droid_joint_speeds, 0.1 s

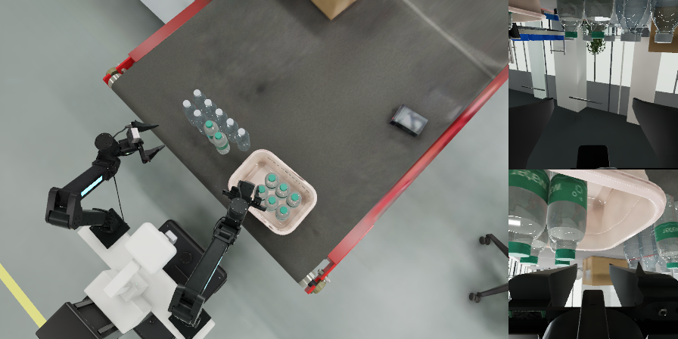R joints 19 103 72 1 -2 -2, 498 -68 224, 79 31 -54, -37 93 -1, 44. L joints 32 83 34 46 57 3, 383 310 269, 90 -42 -6, 42 91 -1, 83. Camera 345 -237 1488, 16 16 -97, 71 -71 0

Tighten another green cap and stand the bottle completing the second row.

[-0.11, -0.12, -0.15, 0.02, 0.01, 0.01, 0.47, 0.00, 0.00, 0.00, 0.00, 0.00, 0.00, 0.00]
